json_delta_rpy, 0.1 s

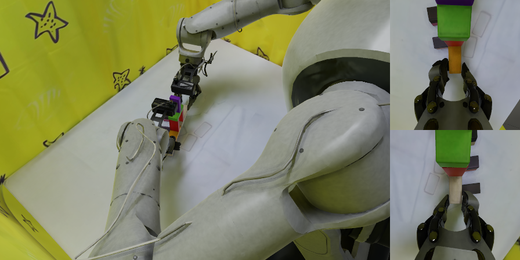R 417 -30 58, -17 53 -83, 95 30 -1, 30. L 370 117 60, 17 -52 -84, -95 -31 0, 29. Camera 51 464 788, 31 -48 -82, -84 -55 0

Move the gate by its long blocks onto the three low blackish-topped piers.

{"right": {"position": {"x": 3.4, "y": 2.7, "z": 0.1}, "rotation": {"roll": 0.2, "pitch": 0.0, "yaw": 0.8}, "grip": 0.14}, "left": {"position": {"x": 2.0, "y": 1.8, "z": 0.0}, "rotation": {"roll": 0.0, "pitch": 0.0, "yaw": 0.9}, "grip": 0.14}}
